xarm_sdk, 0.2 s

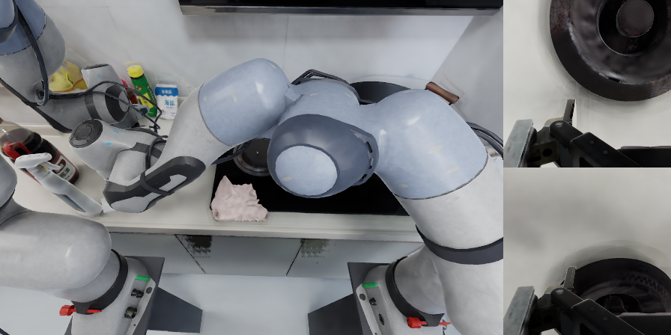R 268 365 30, 17 8 -98, -37 93 2, 88. L 399 409 19, -20 -8 -98, -39 92 1, 87. Camera -102 -3 687, 59 3 -81, 3 -100 -1
right.set_servo_cartesian([268.1, 364.5, 30.0, 179.1, 10.6, -158.2])
right.set_gripper_position(846)
left.set_servo_cartesian([399.3, 409.4, 18.5, 179.3, -12.5, -156.7])
left.set_gripper_position(845)

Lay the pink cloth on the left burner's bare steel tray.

right.set_servo_cartesian([258.3, 334.9, 52.5, 180.3, 11.2, -158.0])
right.set_gripper_position(850)
left.set_servo_cartesian([413.8, 417.2, 57.6, 179.8, -11.8, -158.3])
left.set_gripper_position(848)
